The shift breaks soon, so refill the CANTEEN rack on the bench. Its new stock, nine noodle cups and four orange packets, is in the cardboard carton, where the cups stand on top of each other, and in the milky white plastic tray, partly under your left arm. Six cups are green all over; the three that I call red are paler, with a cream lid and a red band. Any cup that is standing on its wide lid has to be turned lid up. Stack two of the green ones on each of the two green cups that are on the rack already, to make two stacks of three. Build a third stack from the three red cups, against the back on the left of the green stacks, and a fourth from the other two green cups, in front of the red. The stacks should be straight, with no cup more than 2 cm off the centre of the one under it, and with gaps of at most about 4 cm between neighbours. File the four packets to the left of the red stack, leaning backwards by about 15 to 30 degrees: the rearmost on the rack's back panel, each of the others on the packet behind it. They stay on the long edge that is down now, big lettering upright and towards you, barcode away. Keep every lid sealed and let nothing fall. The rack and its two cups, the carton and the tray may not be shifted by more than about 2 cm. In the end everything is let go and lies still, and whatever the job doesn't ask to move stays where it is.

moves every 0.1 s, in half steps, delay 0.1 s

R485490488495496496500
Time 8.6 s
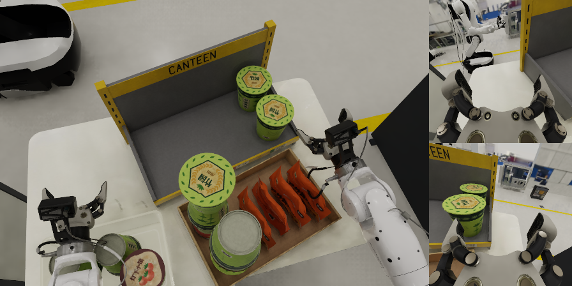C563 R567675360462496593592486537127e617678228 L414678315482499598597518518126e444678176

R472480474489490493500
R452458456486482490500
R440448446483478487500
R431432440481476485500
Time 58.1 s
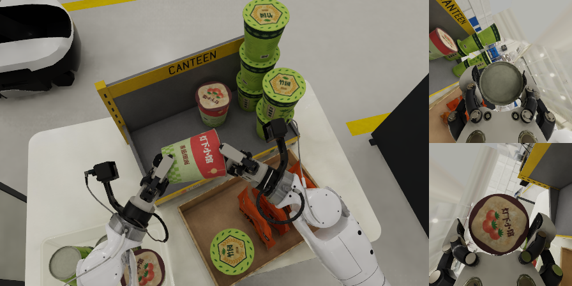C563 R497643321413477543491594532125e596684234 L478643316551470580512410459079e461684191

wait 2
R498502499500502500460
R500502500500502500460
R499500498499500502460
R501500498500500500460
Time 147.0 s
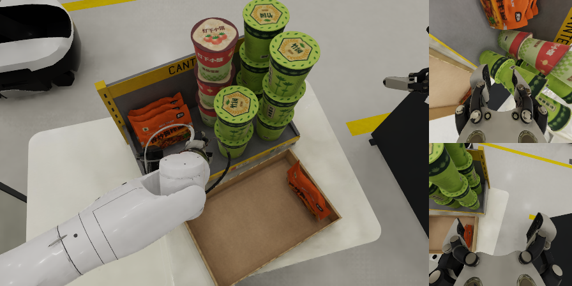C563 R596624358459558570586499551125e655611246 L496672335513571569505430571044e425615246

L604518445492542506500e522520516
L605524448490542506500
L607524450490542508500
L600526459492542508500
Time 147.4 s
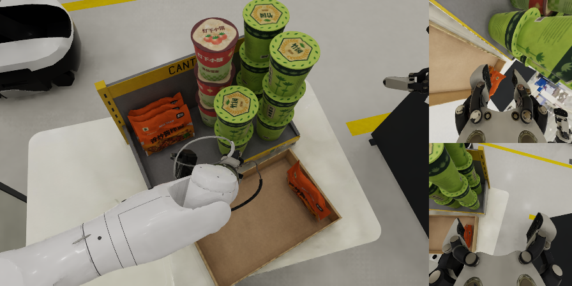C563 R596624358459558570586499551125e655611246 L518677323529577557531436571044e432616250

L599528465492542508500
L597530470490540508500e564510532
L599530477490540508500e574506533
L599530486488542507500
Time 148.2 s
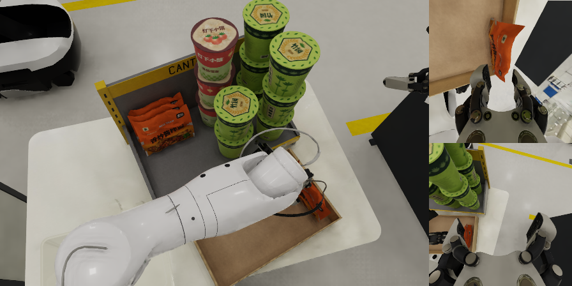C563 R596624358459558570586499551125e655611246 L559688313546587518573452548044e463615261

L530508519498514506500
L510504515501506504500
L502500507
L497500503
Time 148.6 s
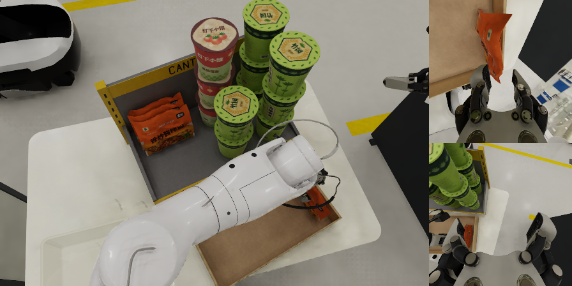C563 R596624358459558570586499551125e655611246 L563689315545588514577454543044e473612261

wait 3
L499520504
L501538504500502500500
L502548499
L503546497
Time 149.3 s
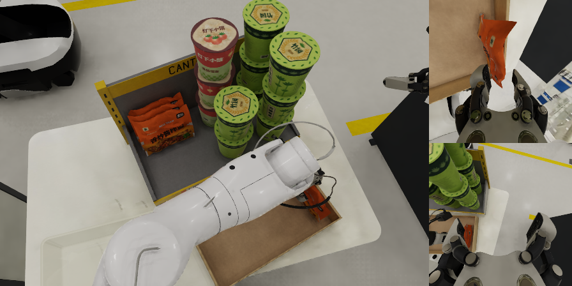C563 R596624358459558570586499551125e655611246 L562694316545588514577453543044e474614261

L490532491
L481520485
L478512484
L483510485
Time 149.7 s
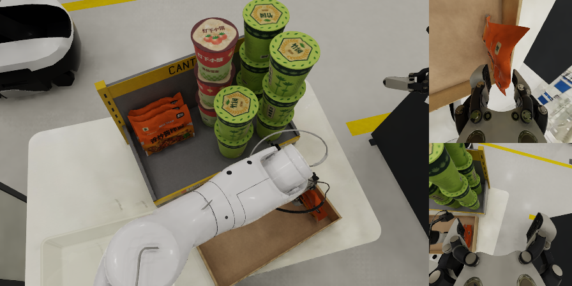C563 R596624358459558570586499551125e655611246 L559699314545588514578453543044e472617261

L487508486
L489510489
L490510491e494490500
L490510491e494488500
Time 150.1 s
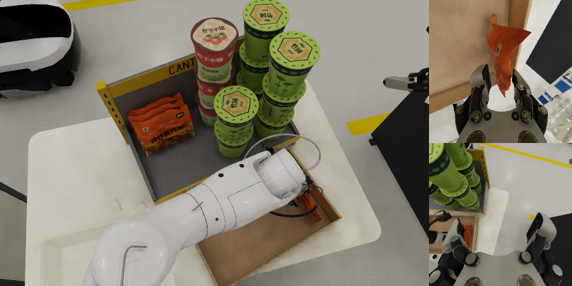C563 R596624358459558570586499551125e655611246 L557701312546588514577453543044e468616261

L488508492
L492504492
L497502495
hold
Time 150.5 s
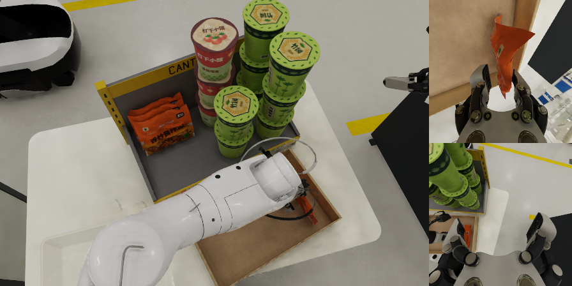C563 R596624358459558570586499551125e655611246 L555702311545588514578454543044e467615261

hold
hold
L502500499500500500460
L501500498500500500460
L501500498500500500469
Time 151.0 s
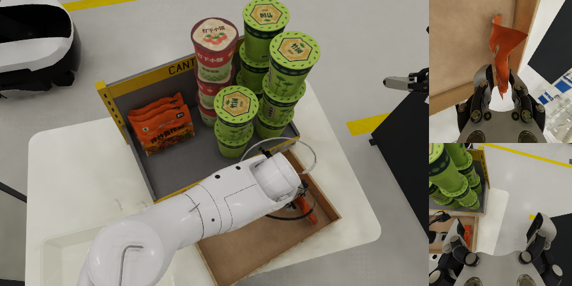C563 R596624358459558570586499551125e655611246 L555702311545588514578454543019e467615261

L500500500500500500483
L500500500500500500484
L500500500500500500485
L499500502500500500485
L498482499
L497466497
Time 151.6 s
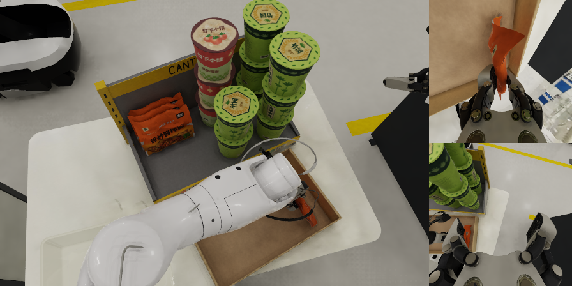C563 R596624358459558570586499551125e655611246 L555702311545588513578454543016e467615261

L500430492
L502404484
L505382481
L503378480501498498490
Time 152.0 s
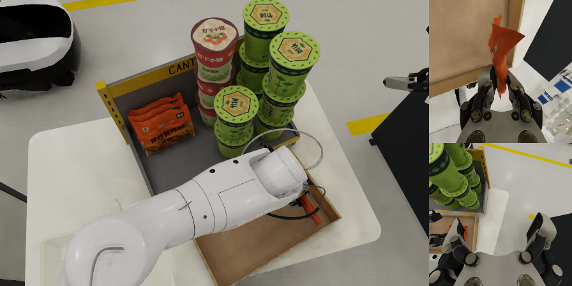C563 R596624358459558570586499551125e655611246 L555685308544589513578455544016e462606261

L488408491498478499490
L471440500496458501490e479444486
L447468504491452502490e476442483
L425480515494452507490
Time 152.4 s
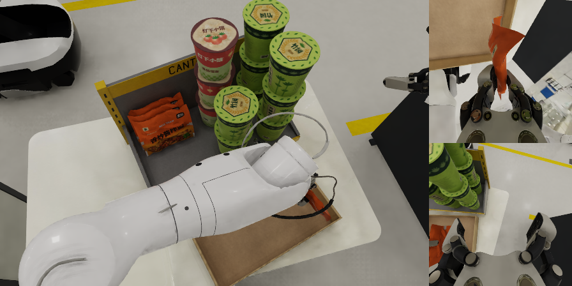C563 R596624358459558570586499551125e655611246 L551672307542589519566456560016e457597259

L406492524494452507490
L405498522493456504490
L398504526493456502490
L395508527495456503490
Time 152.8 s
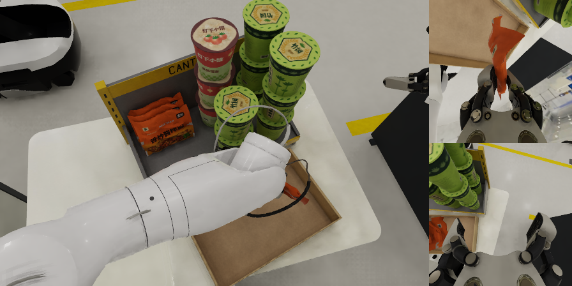C563 R596624358459558570586499551125e655611246 L532670312531591527543462582016e449590255

L393512529493458504490
L393514529493460504490
L391516537493458504490e456528488
L390516539493458504490e455540490
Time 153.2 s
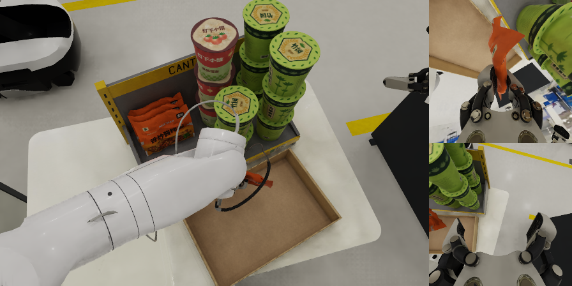C563 R596624358459558570586499551125e655611246 L510673318519594530517467593016e441590251

L398520541492458500490
L401520544492458500490
L404520555491456502490
L408520562491454504490e504560516
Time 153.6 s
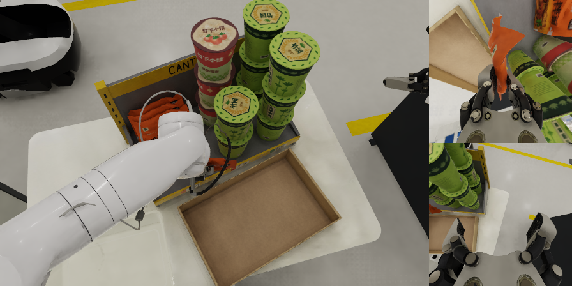C563 R596624358459558570586499551125e655611246 L486677327508596527485474595016e436598251

L428514565493458502490e515570523
L452514562493464496490
L470508548497474497490
L475504539499480498490e525540515
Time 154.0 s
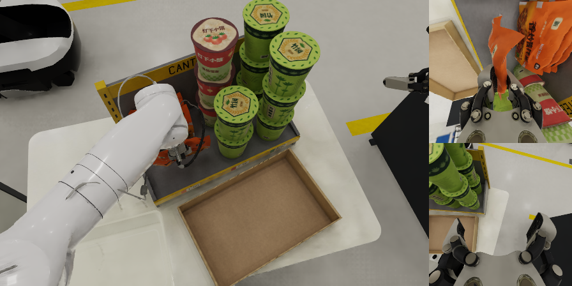C563 R596624358459558570586499551125e655611246 L474680339500597524461478589016e439607254

L488502520501490498490e512534508
L502504507
L504500501
hold
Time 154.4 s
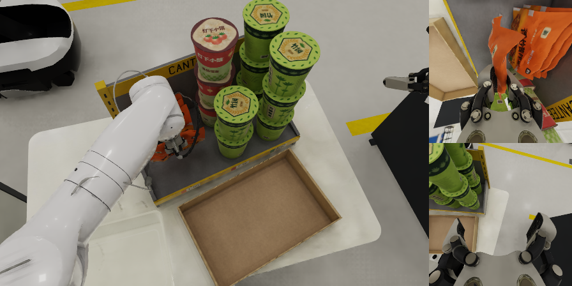C563 R596624358459558570586499551125e655611246 L472680342499597524457478588016e441610255

hold
L494510507503498503490
L489518509505496505490
L490516506503496505490
L495514505e500528500
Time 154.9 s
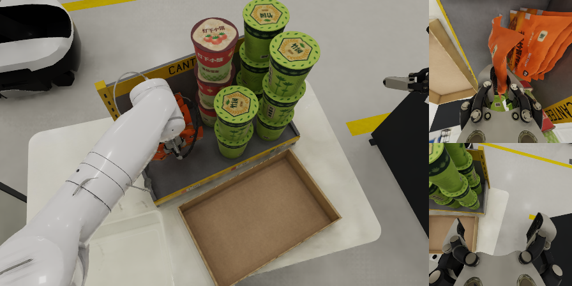C563 R596624358459558570586499551125e655611246 L471682343497596526456475586016e441611256

L498514506e500534500
L503518503
L501514504501498498490
L496512505
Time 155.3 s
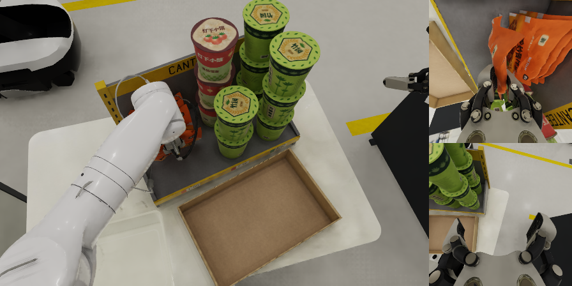C563 R596624358459558570586499551125e655611246 L470685344496596527455474586016e442616256

L496514505502500501490
L499510502
L500504500
hold
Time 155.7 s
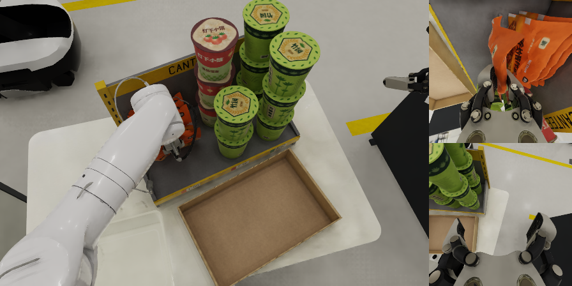C563 R596624358459558570586499551125e655611246 L469686345496596528455473585016e442617256

hold
L502500501499500502530
L502500501499500502530
L500500500500500500523
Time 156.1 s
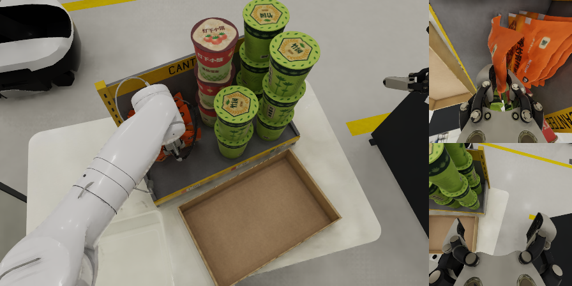C563 R596624358459558570586499551125e655611246 L470687345496596528455473585038e442617256

L498500499500500500506
hold
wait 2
L495496509505500504500
L490492520511502505500
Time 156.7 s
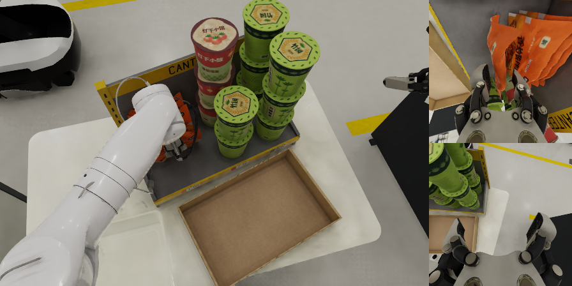C563 R596624358459558570586499551125e655611246 L469686346495596529455472585043e442617256

L486486529519504507500
L480484536524504511500
L486486529529504514500
L490490520531502517500
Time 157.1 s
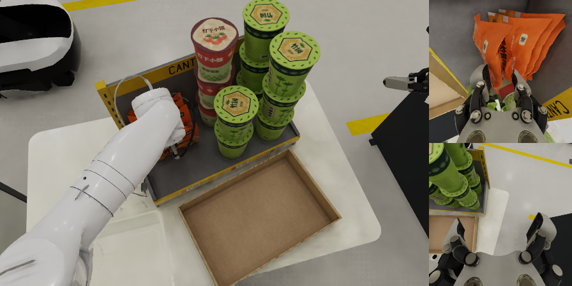C563 R596624358459558570586499551125e655611246 L466683352489590543459457580043e440616255

L494496515531502517500e473520484
L496498515531502515500e479526486
L500504508528502512500
L501504504525502513500
